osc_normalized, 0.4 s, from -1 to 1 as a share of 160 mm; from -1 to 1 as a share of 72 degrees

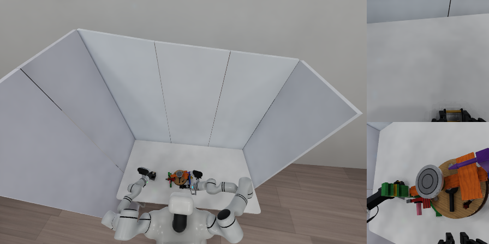R 261 -1 107, 16 62 -77, 1 -78 -63, 17. L 398 273 28, 60 -18 -78, -28 -96 1, 30. Camera -51 -41 1334, 63 2 -77, 2 -100 -2

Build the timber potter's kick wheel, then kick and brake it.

[0.000, 0.000, 0.000, 0.000, 0.000, 0.000, 0.47, -0.031, -0.113, 0.384, 0.123, 0.067, -0.115, 1.00]
